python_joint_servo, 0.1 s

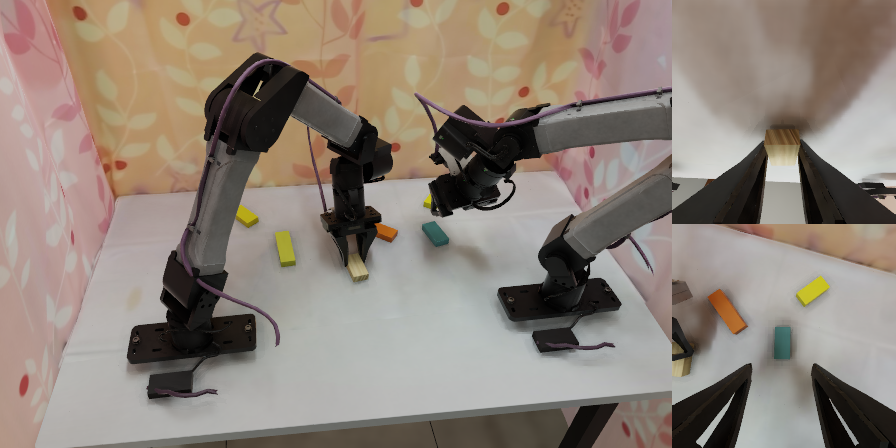R joints 48 60 34 -38 16 30, 192 -165 102, 48 13 -87, 25 -97 0, 60. L joints -52 119 77 -59 17 -60, 160 23 21, -34 -4 -94, 16 -99 -2, 29. Camera -571 159 731, 76 -11 -64, -14 -99 0
right.servo_j([0.845, 1.048, 0.587, -0.663, 0.284, 0.525])
right.gripper.move(0.060)
left.servo_j([-0.911, 2.076, 1.340, -1.023, 0.298, -1.047])
left.gripper.move(0.029)

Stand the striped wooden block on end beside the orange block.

left.servo_j([-0.959, 1.975, 1.374, -1.093, 0.160, -0.956])
left.gripper.move(0.011)
